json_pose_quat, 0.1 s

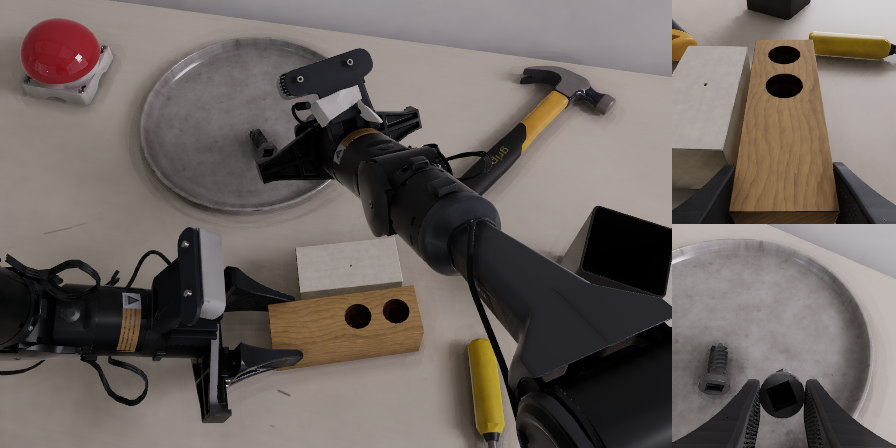R 531 50 71, 66 45 -59, 56 -83 0, 24. L 312 41 43, 30 -83 -48, -94 -34 1, 48. Camera 92 -52 632, 50 9 -86, 19 -98 0
{"right": {"position": [0.531, 0.050, 0.071], "rotation": [0.133, -0.853, -0.262, -0.430], "gripper": 0.024}, "left": {"position": [0.312, 0.041, 0.043], "rotation": [0.296, 0.707, -0.490, 0.415], "gripper": 0.048}}

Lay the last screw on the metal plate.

{"right": {"position": [0.559, 0.067, 0.044], "rotation": [0.150, -0.824, -0.248, -0.487], "gripper": 0.018}, "left": {"gripper": 0.005}}
